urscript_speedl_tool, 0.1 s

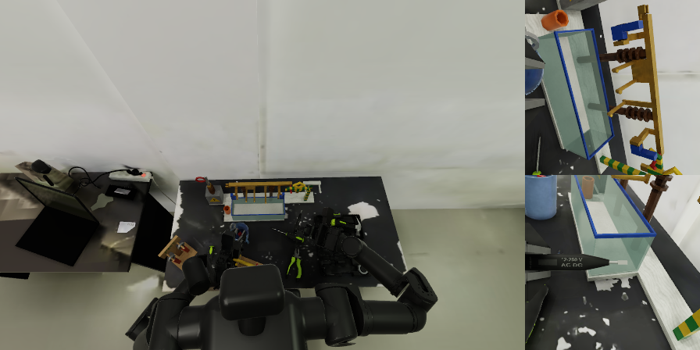R 172 1179 327, -59 69 42, 73 67 -7, 16. L -104 1094 279, 27 55 79, 95 -4 -30, 29. Camera 1300, 0 89 47, 100 0 0

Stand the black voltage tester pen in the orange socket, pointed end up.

speedl(in_tool([-0.009, -0.102, 0.062, 0.47, 0.29, -0.78]), a=5) # right
rq_move(255) # right
speedl(in_tool([0.083, 0.088, 0.053, -0.44, 0.24, 0.43]), a=5) # left
rq_move(184) # left
